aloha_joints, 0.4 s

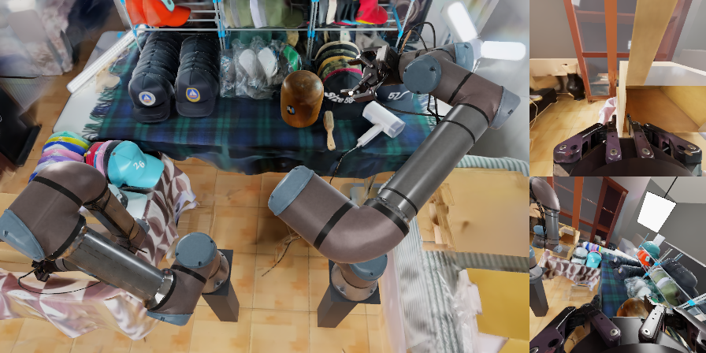R joints 49 -110 96 -57 -35 40, 439 -170 498, 40 73 -56, 90 -19 40, 87. L joints 162 -53 143 -240 -79 -186, -15 810 78, 7 86 -50, 100 -8 0, 23. Camera -346 7 1198, 53 5 -85, 5 -100 -2
[2.834, -0.918, 2.500, -4.192, -1.374, -3.245, 0.26, 0.848, -1.925, 1.672, -0.988, -0.616, 0.692, 0.99]

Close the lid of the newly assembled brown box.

[2.813, -1.264, 2.665, -3.937, -1.338, -3.292, 0.00, 0.848, -1.925, 1.672, -0.988, -0.616, 0.692, 1.00]
